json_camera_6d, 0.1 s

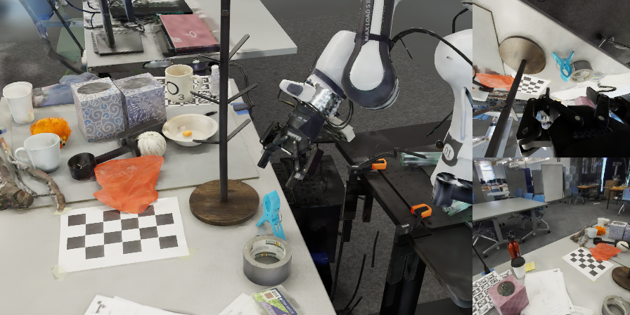R 81 43 1292, -49 86 14, 61 45 -65, 87. Camera 898, 0 -83 -55
{"arm": {"position": [0.081, 0.043, 1.292], "rotation": [0.622, 0.233, 0.748, 0.611, 0.453, -0.649], "gripper": 0.087}}

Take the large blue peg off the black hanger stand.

{"arm": {"position": [0.107, 0.023, 1.297], "rotation": [0.652, 0.174, 0.738, 0.612, 0.454, -0.648], "gripper": 0.087}}
